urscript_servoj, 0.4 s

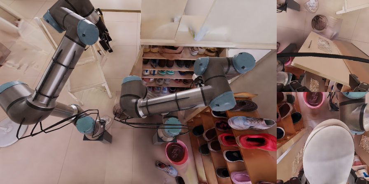R joints -1 -134 101 -59 -73 -82, 207 -454 238, 28 -5 -96, 15 99 0, 79. L joints 53 -101 70 -75 -101 42, 385 117 363, 11 -32 -94, 98 18 5, 88. Camera -199 -47 860, 48 -1 -87, 2 -100 2
servoj([-0.0213, -2.3325, 1.7564, -1.0367, -1.2823, -1.4268]) # right
rq_move(25) # right
servoj([0.9197, -1.7690, 1.2253, -1.3099, -1.7604, 0.7278]) # left
rq_move(0) # left

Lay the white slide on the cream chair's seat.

servoj([0.6095, -2.2984, 1.7363, -1.0649, -1.1776, -1.3053]) # right
rq_move(142) # right
servoj([0.8280, -1.5786, 0.9667, -1.1388, -1.8229, 1.0291]) # left
